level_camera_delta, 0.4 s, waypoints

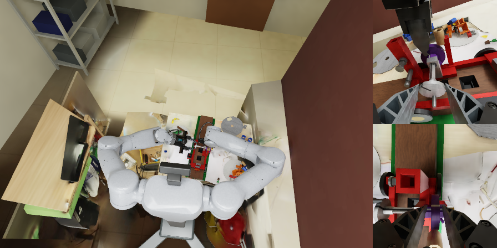R 166 1256 529, 5 98 20, 98 -1 -20, 21. L 79 1275 537, 88 48 -3, -18 28 -94, 37. Camera 1355, 2 88 48, 100 -2 0

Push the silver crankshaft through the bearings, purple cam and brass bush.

R501495498500500500499 L501500500500500500463
